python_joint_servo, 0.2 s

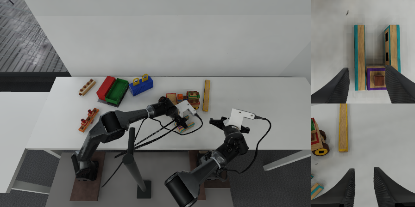R joints -55 32 -27 38 53 -54, 179 -373 197, 74 -22 -63, -29 -96 1, 23. L joints -61 125 -103 -4 46 -4, 248 -178 68, 17 -38 -91, -85 -53 6, 42. Camera -175 -37 889, 54 0 -84, 0 -100 0
right.servo_j([-0.963, 0.554, -0.465, 0.667, 0.918, -0.938])
right.gripper.move(0.023)
left.servo_j([-1.059, 2.181, -1.801, -0.070, 0.809, -0.063])
left.gripper.move(0.042)

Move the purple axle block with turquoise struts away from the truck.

right.gripper.move(0.022)
left.servo_j([-1.062, 2.169, -1.794, -0.010, 0.753, -0.066])
left.gripper.move(0.041)
